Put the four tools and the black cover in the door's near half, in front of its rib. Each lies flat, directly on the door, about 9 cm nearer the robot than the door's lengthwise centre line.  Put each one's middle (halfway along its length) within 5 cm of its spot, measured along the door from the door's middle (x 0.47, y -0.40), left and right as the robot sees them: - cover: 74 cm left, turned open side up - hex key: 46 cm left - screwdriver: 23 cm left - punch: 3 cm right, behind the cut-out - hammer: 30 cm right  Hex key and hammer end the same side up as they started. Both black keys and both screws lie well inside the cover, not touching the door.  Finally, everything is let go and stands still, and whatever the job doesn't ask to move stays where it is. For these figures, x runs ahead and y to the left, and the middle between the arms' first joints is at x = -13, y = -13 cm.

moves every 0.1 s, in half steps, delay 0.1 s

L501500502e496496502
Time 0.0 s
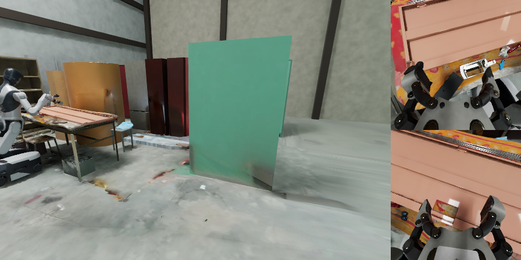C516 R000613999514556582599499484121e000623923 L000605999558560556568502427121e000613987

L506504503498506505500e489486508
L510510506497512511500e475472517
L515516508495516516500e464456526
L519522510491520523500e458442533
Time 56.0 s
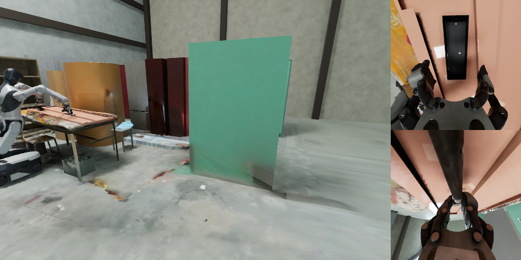C516 R000651999530595498533491594021e000543962 L000629999467590526563500578101e000536999

R494514528
R497524520e493520531
R494526519501502502490e491520530
R498520513
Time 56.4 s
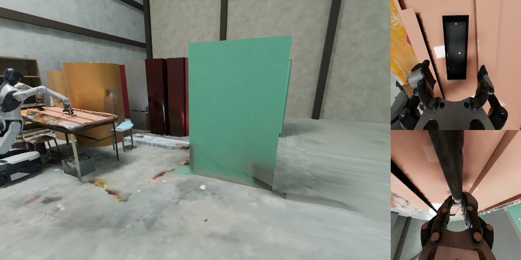C516 R000654999530595499535490593021e000546967 L000629999467590526563500578101e000536999

R500518504
R500518500
R500516500
R500516500
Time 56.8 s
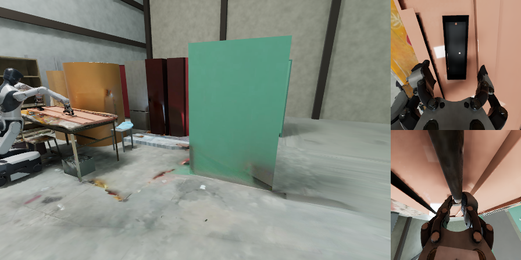C516 R000657999530596499535491593021e000549970 L000629999467590526563500578101e000536999

R500516500
R500514500
R500510500
R499506498
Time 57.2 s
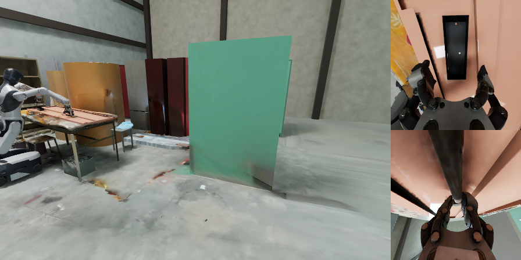C516 R000660999530596498535491593021e000550970 L000629999467590526563500578101e000536999

Re496500509
Re496500509
hold
hold
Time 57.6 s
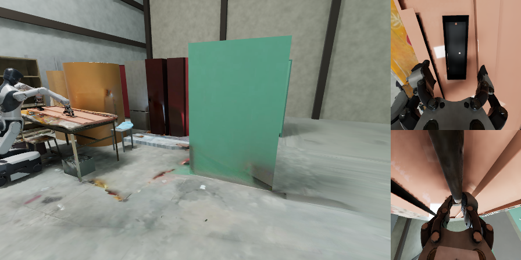C516 R000660999530595499535490593021e000550971 L000629999467590526563500578101e000536999

hold
R499502498500500500514
R500502500500500500511
R502500499500500500509
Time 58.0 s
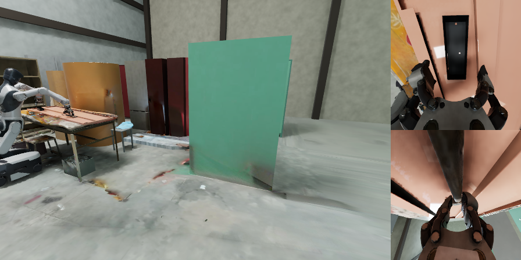C516 R000660999530595499535490593026e000550971 L000629999467590526563500578101e000536999

hold
hold
hold
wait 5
R499474498 L515504481496516500460
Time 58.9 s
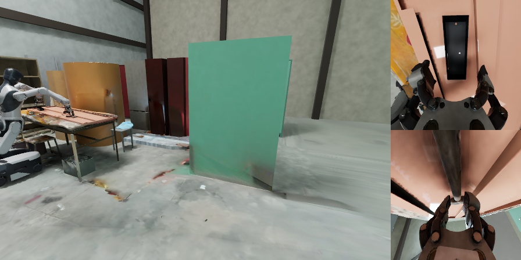C516 R000660999530595499535490593031e000550971 L000629999467590526563500578101e000535999

R499448498 L530508462493532499460
R499432498 L537508449491538500460
R495432494 L537506449491538500465
R490434485 L535506450491536500477
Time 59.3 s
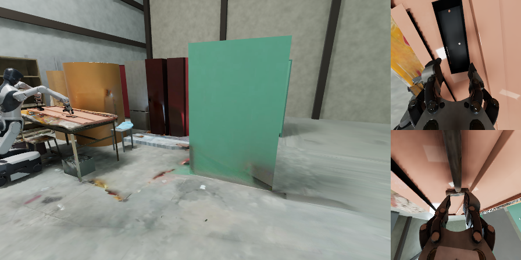C516 R000651999530595498535491593031e000543969 L000631999473592529579503562051e000530999

R488436481 L535506450491536500490
R488436477e479444482 L535508450492538502500
R488436477e474444484 L535508450492538502500
R495458487 L534508448493538504500
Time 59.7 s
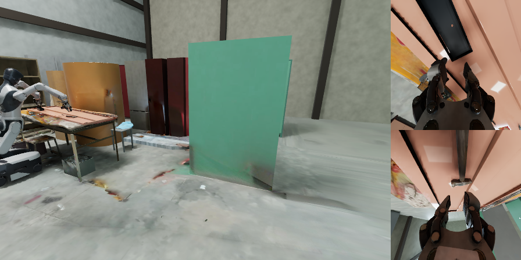C516 R000639999529596498535491593031e000533964 L000633999481593530592507537035e000523999

R499484498 L535506450493538504500
L535506450494538505500
L535508450494536505500
Re491498514 L536508452494536505500e502482483
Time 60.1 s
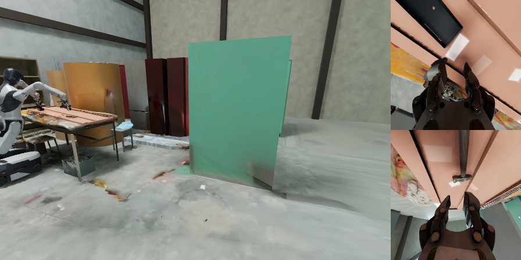C516 R000635999530595499535490593031e000530963 L000635999486594530599511510035e000519999

Re489498517 L534508453494538505500e496482484
L538508451494538505500
L535508450495538507500
L538508451497538506500
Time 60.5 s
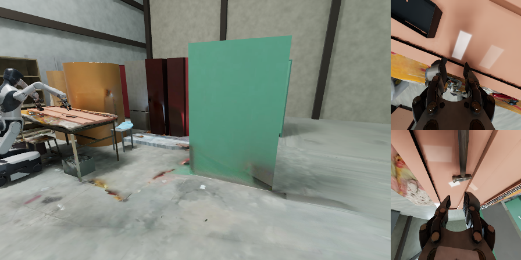C516 R000635999530595499535490593031e000529965 L000637999490595530597515482035e000516999

L534508453495538507500e493486490
L534508453495538507500e486486494
L539506453496538505500
Re491500514 L539508450495538507500
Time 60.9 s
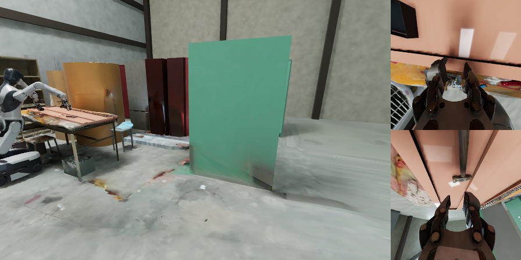C516 R000635999530595499535490593031e000529966 L000638999494596529587519455035e000514999

Re490500516 L536508452495538507500e498492492
L536508452497538506500e488490499
L538508451496538505500
L539508448497538506500
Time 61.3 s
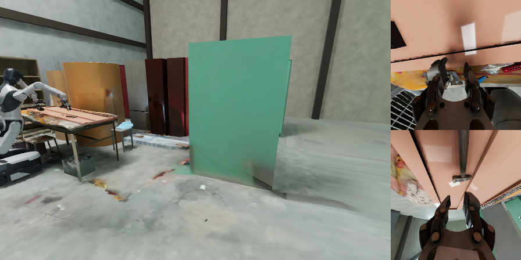C516 R000635999530595499535490593031e000529967 L000640999496596527570522432035e000513999

L536508452497538508500
L536508452497540508500e491496505
L536508452497538508500e481496512
L539510446496536505500
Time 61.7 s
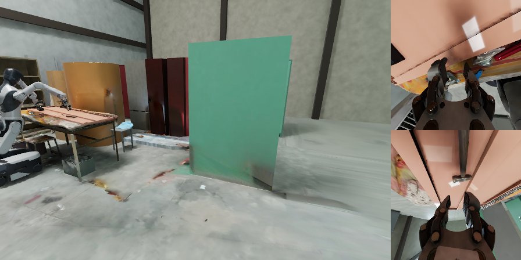C516 R000635999530595499535490593031e000529967 L000642999498596527547525415035e000512999

L536512448497538506500
Re492500511 L535510450499540507500e504502500
Re493500513 L536508452502540508500e497504508
L538510447499538507500
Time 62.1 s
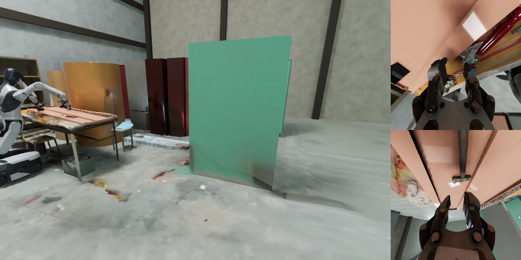C516 R000635999530595499535490593031e000529968 L000643999500596527520526406035e000513999

L536512448501538506500
L531510452504536507500e506508503
L527506461503530505500e495508516
L524508465499522503500
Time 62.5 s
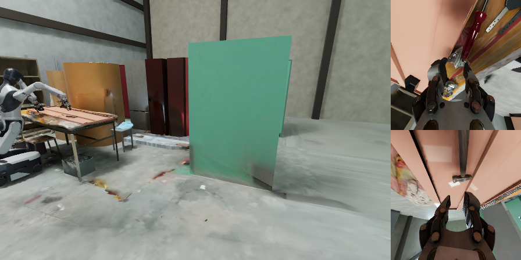C516 R000635999530595499535490593031e000529969 L000645999502596528494529404035e000514999

L511506478499512503500
L507504483499512503500e490508521
L510504484501514502500e485510528
L512504480498510501500
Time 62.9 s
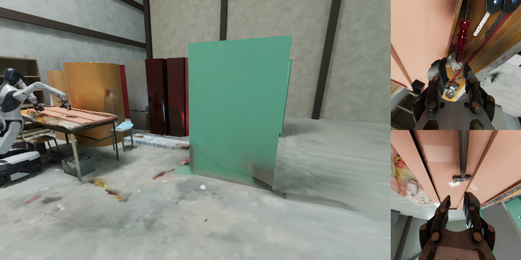C516 R000635999530595499535490593031e000529969 L000646999504596529483529406035e000515999

L509504482499508503500
L508502489501508502500
Re494500510 L509502491501508502500e490510521
Re494500510 L509502491501508502500e487512527
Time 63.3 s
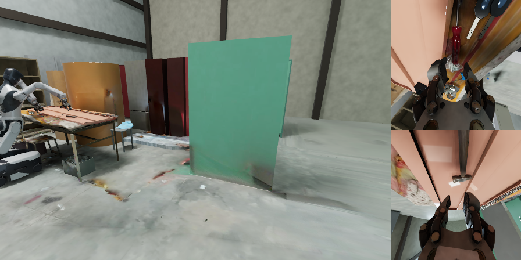C516 R000635999530595499535490593031e000529969 L000647999504596529476529407035e000516999

L510504488499506498500
L507502492500506500500
L503500496
Le494504510
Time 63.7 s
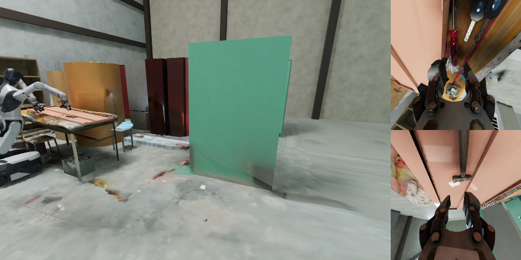C516 R000635999530595499535490593031e000529970 L000647999505596529472529408035e000517999

Le494504510
hold
hold
hold
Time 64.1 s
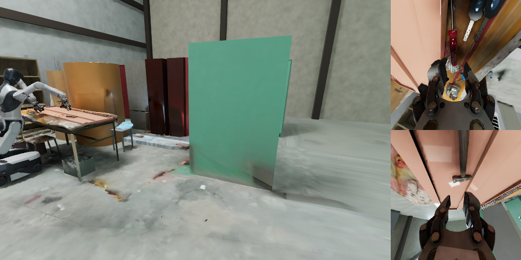C516 R000635999530595499535490593031e000529970 L000647999504596529472529409035e000518999

L502516504
L501530511501498502500
L498538514
L498540514502498504500e509542529
L498536513e501540533
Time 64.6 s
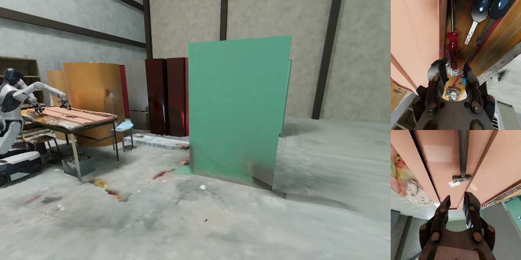C516 R000635999530595499535490593031e000529970 L000652999503595530472529409035e000522999

L499532507
L501522506
L500514504
L501506502502500499465e494512514
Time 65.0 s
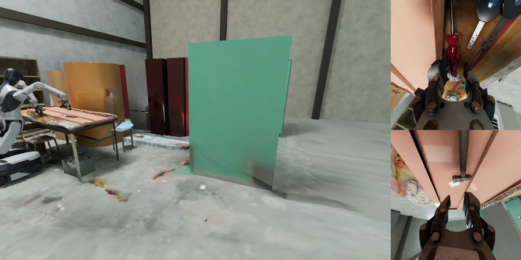C516 R000635999530595499535490593031e000529970 L000658999502596529473529408035e000528999

L499502503502500499465e491510514
L499502498498500501479
L499502498498500501480
L499502498500500500480
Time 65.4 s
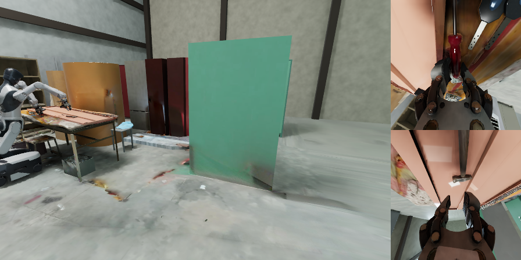C516 R000635999530595499535490593031e000529970 L000658999502595530473530409021e000529999

L499502498500500500480
L515500485500516500490
L531500473498532501490
L522490477498522501490
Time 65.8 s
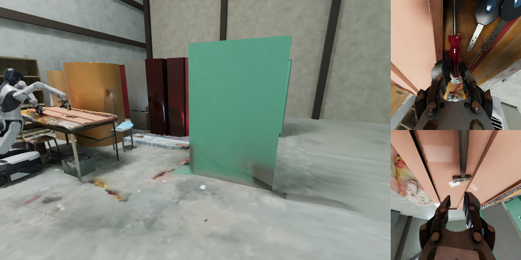C516 R000635999530595499535490593031e000529970 L000658999504595530466529411021e000529999

L507478496502506499490e482492509
L501464502e468484512
L501458497
L502452499
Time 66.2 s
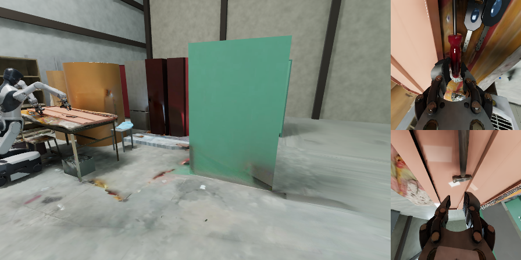C516 R000635999530595499535490593031e000529970 L000654999506595530460530413021e000527999

L501452502
L501470502
L501488502
L499498498
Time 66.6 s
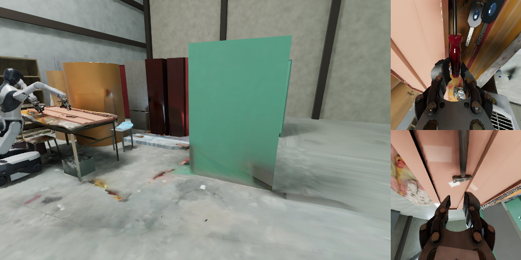C516 R000635999530595499535490593031e000529970 L000647999507595530460530413021e000522999

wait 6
L508494525498502501490
L517490550496502500490
L525486570497500499490
L523490567497502499490
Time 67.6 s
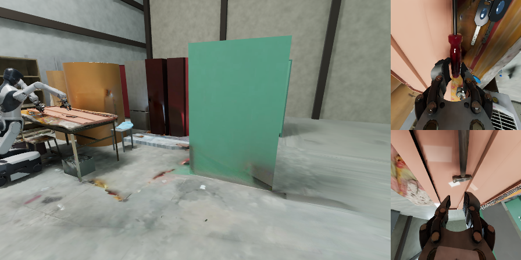C516 R000635999530595499535490593031e000529970 L000645999506596527458527413021e000522999

L523494567497502499490
L523496567497502499490
L523498567497502499490
L523500567497502499490
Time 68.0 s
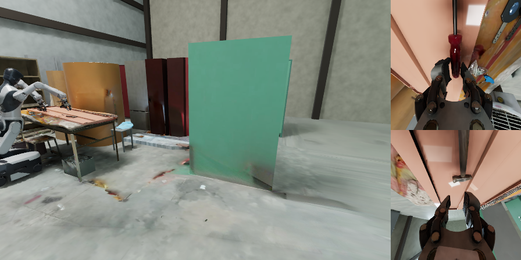C516 R000635999530595499535490593031e000529970 L000643999506597524456525414021e000525999

L523502567497502499490
L523502567497502499490
L522504568497502499490
L523506565496502500490
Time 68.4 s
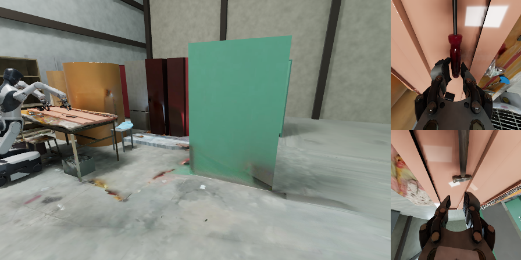C516 R000635999530595499535490593031e000529970 L000643999507597521454522414021e000531999

L523510565
L522512560498502501490
L513512538
L508522525
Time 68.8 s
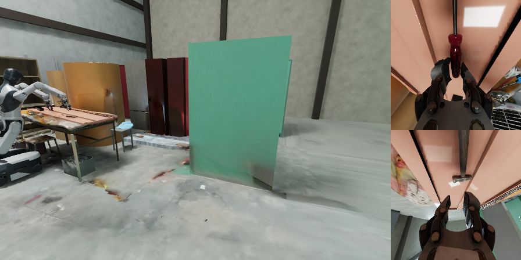C516 R000635999530595499535490593031e000529970 L000644999507598518452519414021e000539999

L505528518
L503530514498502501490
L504524512
L502516508
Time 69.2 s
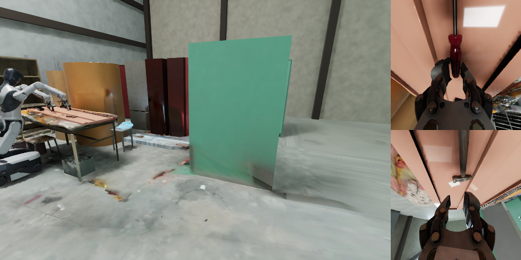C516 R000635999530595499535490593031e000529970 L000649999507598518452519415021e000544999

L500514504
L499514503
L498514501
L499514503
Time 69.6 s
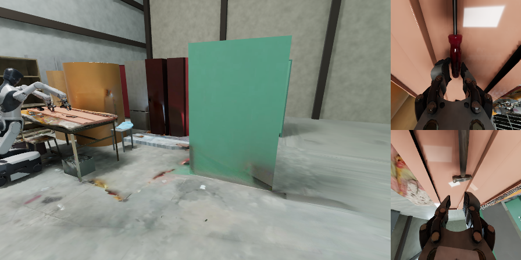C516 R000635999530595499535490593031e000529970 L000652999507598517451518415021e000547999

L499514503
L499514503
L501510502
L501506502
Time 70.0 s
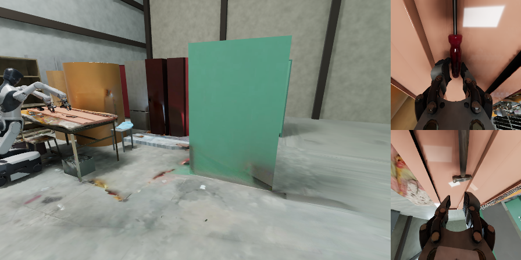C516 R000635999530595499535490593031e000529970 L000654999506598517451518415021e000548999

L499502503
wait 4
L501502502500500500514
L501502502500500500511
L500502500500500500509
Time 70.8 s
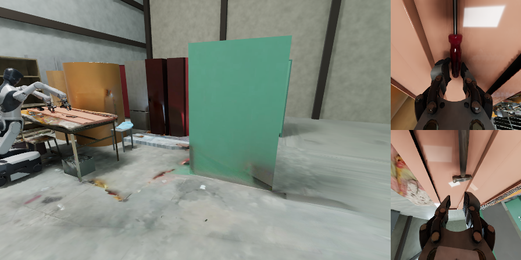C516 R000635999530595499535490593031e000529970 L000654999507598518452519415026e000549999

hold
hold
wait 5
L499472498
L501442497
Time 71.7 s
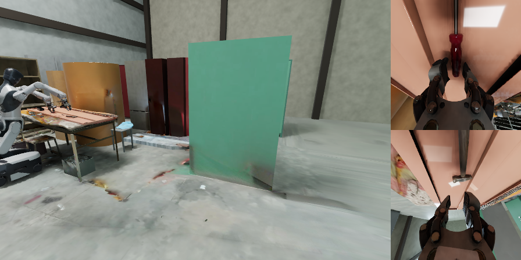C516 R000635999530595499535490593031e000529970 L000654999506598517451518415031e000548999

L503438480
L503454458
L501476436502502499500
L501486432
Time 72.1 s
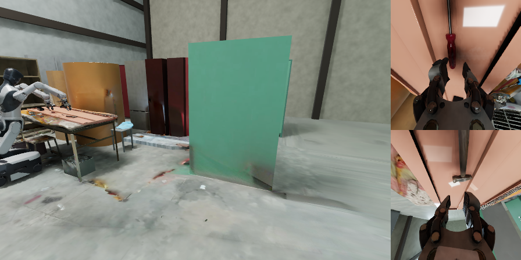C516 R000635999530595499535490593031e000529970 L000645999507598518451519415031e000539999

L499494428501502502500
L500496430
L502498429501502502500
L500498430502502504500
